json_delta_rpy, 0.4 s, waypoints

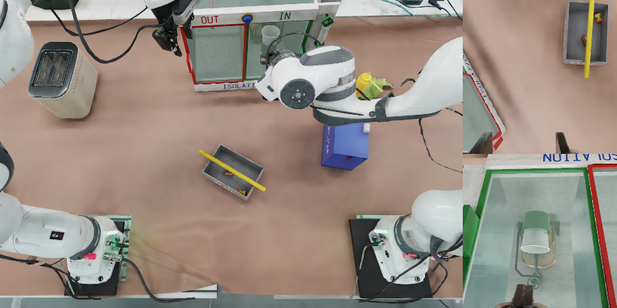R 537 -108 325, 80 -2 -60, 2 100 -1, 0. L 478 170 433, -7 -16 -98, -90 44 0, 55. Camera -50 34 1037, 33 1 -94, -1 -100 -1

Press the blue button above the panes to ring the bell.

{"right": {"position": {"x": 9.5, "y": 93.5, "z": 58.9}, "rotation": {"roll": 0.1, "pitch": -14.2, "yaw": 4.2}}, "left": {"position": {"x": -0.2, "y": 0.2, "z": 0.2}, "rotation": {"roll": 0.0, "pitch": 0.0, "yaw": 0.1}, "grip": 0.66}}
